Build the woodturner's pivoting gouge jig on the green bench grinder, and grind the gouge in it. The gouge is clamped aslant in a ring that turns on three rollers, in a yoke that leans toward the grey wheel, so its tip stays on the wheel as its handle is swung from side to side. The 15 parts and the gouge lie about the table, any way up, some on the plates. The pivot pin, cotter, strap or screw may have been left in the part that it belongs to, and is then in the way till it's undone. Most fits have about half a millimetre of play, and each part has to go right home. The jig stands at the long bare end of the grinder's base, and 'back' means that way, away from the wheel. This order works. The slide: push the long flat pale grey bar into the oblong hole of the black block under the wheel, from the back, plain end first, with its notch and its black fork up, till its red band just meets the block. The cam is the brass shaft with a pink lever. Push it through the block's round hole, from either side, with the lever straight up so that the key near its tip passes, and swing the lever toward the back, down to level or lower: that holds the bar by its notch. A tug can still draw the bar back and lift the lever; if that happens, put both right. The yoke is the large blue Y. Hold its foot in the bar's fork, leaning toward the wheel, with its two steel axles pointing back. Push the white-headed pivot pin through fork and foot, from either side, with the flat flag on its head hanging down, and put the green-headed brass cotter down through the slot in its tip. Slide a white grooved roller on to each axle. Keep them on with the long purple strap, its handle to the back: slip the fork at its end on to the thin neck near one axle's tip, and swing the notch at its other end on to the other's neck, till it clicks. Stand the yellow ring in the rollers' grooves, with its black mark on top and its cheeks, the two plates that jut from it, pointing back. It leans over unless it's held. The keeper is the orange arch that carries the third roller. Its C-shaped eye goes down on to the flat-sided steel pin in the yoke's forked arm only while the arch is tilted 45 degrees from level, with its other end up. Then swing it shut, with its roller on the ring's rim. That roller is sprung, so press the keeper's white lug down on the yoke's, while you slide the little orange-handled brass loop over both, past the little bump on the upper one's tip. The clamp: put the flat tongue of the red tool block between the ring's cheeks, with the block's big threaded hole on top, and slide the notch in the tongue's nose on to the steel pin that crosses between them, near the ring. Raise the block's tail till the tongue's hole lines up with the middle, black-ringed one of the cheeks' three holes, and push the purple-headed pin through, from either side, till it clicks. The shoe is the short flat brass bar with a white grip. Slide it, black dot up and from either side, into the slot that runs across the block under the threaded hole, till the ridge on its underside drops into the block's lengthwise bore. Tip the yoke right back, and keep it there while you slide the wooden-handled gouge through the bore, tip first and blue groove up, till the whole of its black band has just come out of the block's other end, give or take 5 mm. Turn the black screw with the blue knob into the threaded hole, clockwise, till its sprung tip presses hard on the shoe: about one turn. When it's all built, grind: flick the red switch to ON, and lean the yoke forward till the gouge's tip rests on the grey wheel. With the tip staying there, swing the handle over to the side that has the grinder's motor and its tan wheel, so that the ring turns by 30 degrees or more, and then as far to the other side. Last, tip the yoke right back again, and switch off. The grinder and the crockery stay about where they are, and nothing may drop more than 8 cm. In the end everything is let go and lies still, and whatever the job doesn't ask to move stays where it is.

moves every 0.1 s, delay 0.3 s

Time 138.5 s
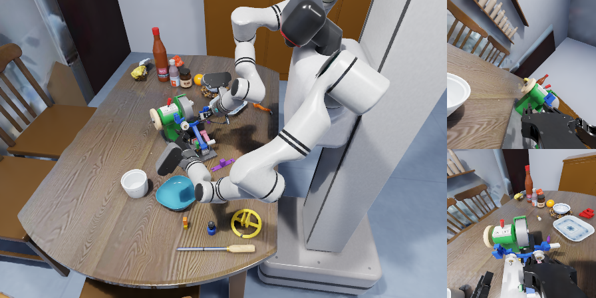C545 R479670459458574553587516546029e515588463 L454668435457519589559431543037e519615340

R499497503
R499497503
R499497503
R498497503
R498497503
R499497502
R499496502
R498496503
R497496504
R497497505
R498497504
R498497504
R498496504
R498496504
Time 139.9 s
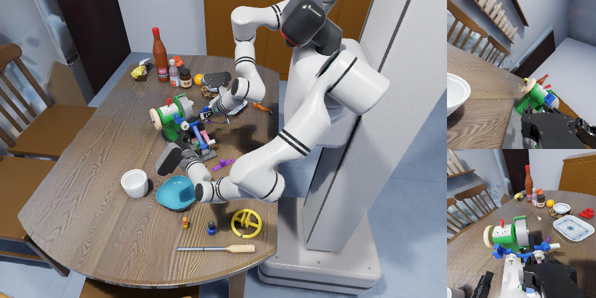C545 R479670459458574553587516546029e515588463 L454668435457519589559431543037e519615340

R498497504
R498497504
R498497504
R498497503
R499498502
R499498502501500500490
R499498501
R498497501500499501490
R497496501
R496496502502500502490
R496495504503501502490
